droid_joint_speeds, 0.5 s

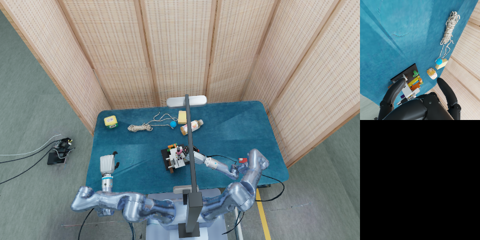R joints 47 -88 -2 -85 69 -79 95, 371 -40 241, 78 27 -57, -13 95 28, 22, tips -30 100 109, -51 117 133, -52 87 95, -55 85 65, -70 83 53. L joints -15 -72 11 -93 74 107 9, 332 409 206, 53 -50 -69, 82 7 57, 51, tips 25 94 124, 45 132 141, 38 76 82, 48 74 63, 62 70 51. Camera -181 36 1406, 54 -2 -84, -6 -100 -1

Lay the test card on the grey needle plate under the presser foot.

[-0.34, 0.07, -0.07, -0.13, 0.14, -0.21, 0.33, 0.70, 0.000, 0.000, 0.000, 0.000, 0.000, 0.000, 0.000, 0.000, 0.000, 0.000, 0.000, 0.000, 0.000, 0.000, 0.000, 0.00, 0.00, 0.00, 0.00, 0.00, 0.00, 0.00, 0.45, 0.000, 0.000, 0.000, 0.000, 0.000, 0.000, 0.000, 0.000, 0.000, 0.000, 0.000, 0.000, 0.000, 0.000, 0.000]
